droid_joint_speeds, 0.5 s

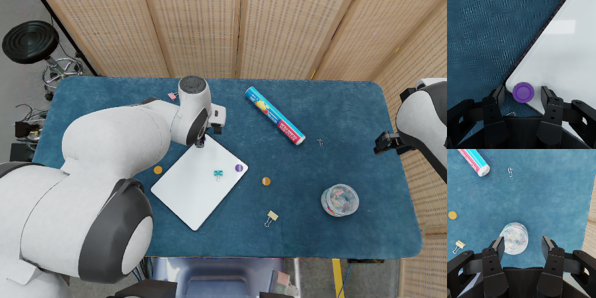R joints 11 -1 -28 -122 -1 120 -68, 513 -402 291, 0 0 -100, 13 -99 0, 50. L joints -10 38 -2 -108 3 146 29, 616 121 24, 0 1 -100, -100 -4 0, 50. Camera 245 5 861, 37 3 -93, 10 -99 1

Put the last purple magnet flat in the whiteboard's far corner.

[0.00, 0.00, 0.00, 0.00, 0.00, 0.00, 0.00, 0.41, 0.00, -0.02, 0.00, -0.01, 0.00, 0.00, 0.00, 0.91]
